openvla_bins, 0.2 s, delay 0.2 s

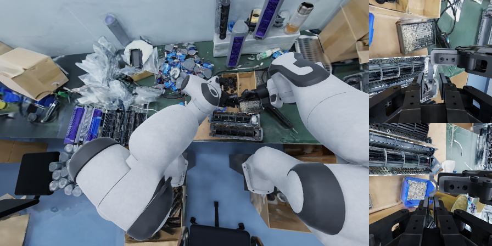R 303 -128 747, -58 16 80, -82 -16 -56, 6. L 268 -99 738, 81 20 55, 58 -19 -79, 22. Camera 939, -17 -23 -96

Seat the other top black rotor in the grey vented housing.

128 128 128 128 128 128 0 128 128 128 128 128 128 65
